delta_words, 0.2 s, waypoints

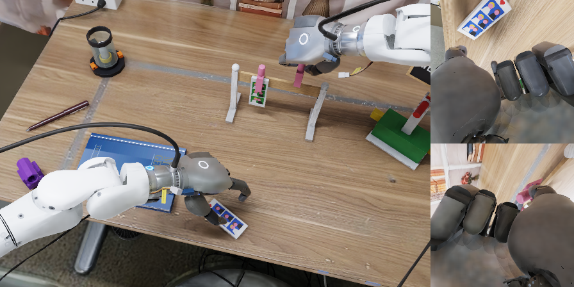R 182 687 606, 19 86 48, 86 9 -51, 14, tips -40 -153 232, -38 -173 231, -11 -138 135, 9 -142 131, 21 -151 119. L 28 821 342, 25 96 -14, 61 -5 79, 51, tips -59 141 231, -57 201 230, -18 148 133, 0 151 127, 13 162 117. Camera 903, 0 86 52, 100 0 0

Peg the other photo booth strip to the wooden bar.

R right 0 tipaway 0 close 14m500500500 L right 5 down 14 near 7 tipnear 1 cw 2 tipleft 3 open 3t500500500i500500500m500500500l500500500
